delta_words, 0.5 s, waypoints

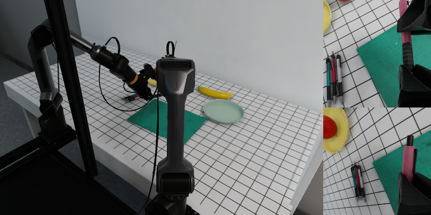R 27 557 929, -1 81 58, 37 55 -75, 13. L -43 556 900, 50 78 37, 42 15 -90, 13. Camera 668, 1 56 83, 100 -1 0

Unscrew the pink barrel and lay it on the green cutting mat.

R left 3 down 5 tipaway 6 ccw 2 tipleft 6 close 13 L left 1 up 1 tipnear 23 ccw 2 tipright 8 close 13
